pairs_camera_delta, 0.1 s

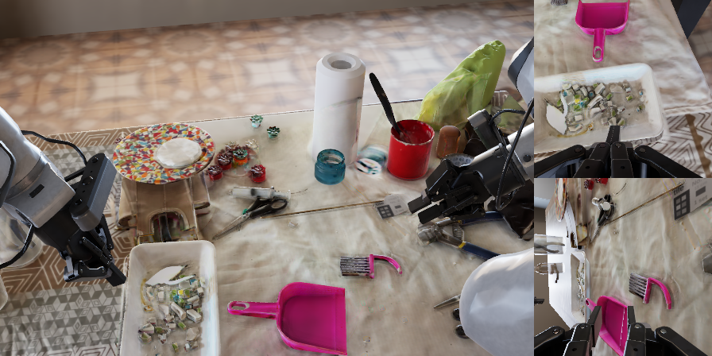R 259 55 1129, -80 47 38, 60 58 56, 30. L -224 147 991, 47 70 54, -6 64 -77, 0. Camera 887, 0 -77 -63

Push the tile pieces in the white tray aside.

R: position x=+0 y=+0 z=+0 | L: position x=+0 y=+2 z=+1 rotation rx=-0.2 ry=-0.2 rz=-0.2 grip=+1
